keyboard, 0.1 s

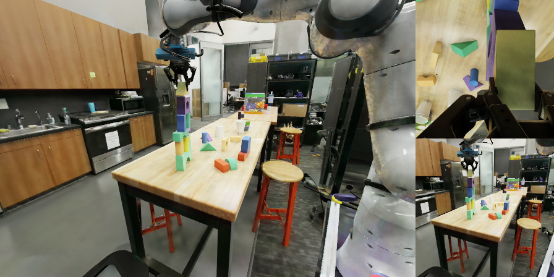R -113 1 735, 2 92 39, -100 -1 7, 37. Camera 373, 0 31 95, 100 0 0

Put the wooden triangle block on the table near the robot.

> r1 x37
